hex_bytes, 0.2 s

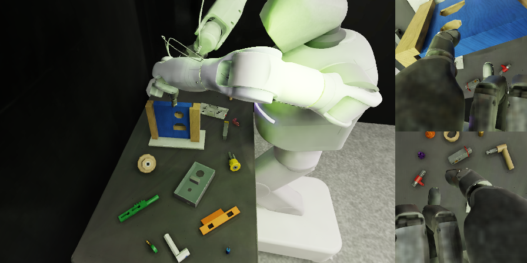R -15 545 989, -2 49 87, 86 -43 27, 20, tips -48 -77 197, -46 -103 196, -29 -73 101, -9 -76 96, 11 -84 87. L -114 587 756, -19 98 2, -30 -7 95, 56, tips -51 64 198, -50 130 198, -23 80 98, -2 81 92, 15 86 84. Camera 826, 0 72 70, 100 0 0

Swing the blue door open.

800800800800800800CA38008008008008008008008008008008008008008008007F982280D7F27F481264A800800800800800800800800800800800800800800800
